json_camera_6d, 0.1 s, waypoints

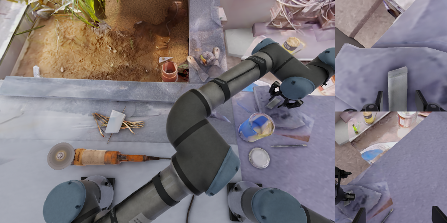R 622 5 349, 35 1 94, 69 68 -26, 88. L 511 -46 785, 3 37 93, 63 71 -30, 47. Camera 767, -1 -37 -93
{"right": {"position": [0.622, 0.005, 0.349], "rotation": [0.635, -0.737, -0.234, 0.687, 0.676, -0.265], "gripper": 0.088}, "left": {"position": [0.511, -0.046, 0.785], "rotation": [0.776, -0.593, 0.214, 0.630, 0.714, -0.305], "gripper": 0.047}}

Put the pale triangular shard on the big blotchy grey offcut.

{"right": {"position": [0.622, 0.005, 0.350], "rotation": [0.633, -0.738, -0.234, 0.690, 0.674, -0.264], "gripper": 0.088}, "left": {"position": [0.504, -0.075, 0.723], "rotation": [0.778, -0.593, 0.209, 0.628, 0.716, -0.306], "gripper": 0.048}}
